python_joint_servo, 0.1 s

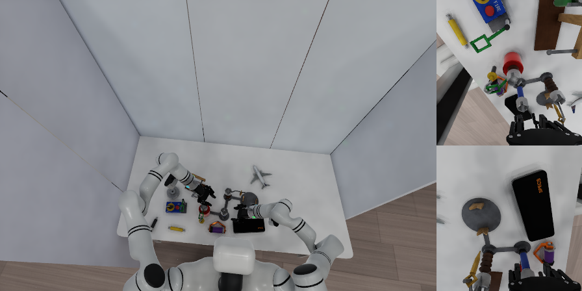R joints 24 99 -115 -103 -123 -73 -31, 283 -47 115, 12 51 -85, -97 26 1, 50. L joints -63 -86 124 45 69 86 96, 330 71 194, -26 -52 -81, 89 -45 0, 36. Camera 27 21 1349, 46 1 -89, 1 -100 -1
right.servo_j([0.423, 1.733, -2.007, -1.804, -2.140, -1.280, -0.545])
right.gripper.move(0.050)
left.servo_j([-1.104, -1.506, 2.172, 0.784, 1.206, 1.509, 1.682])
left.gripper.move(0.036)

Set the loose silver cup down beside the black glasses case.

right.servo_j([0.577, 1.758, -1.983, -1.787, -2.119, -1.359, -0.464])
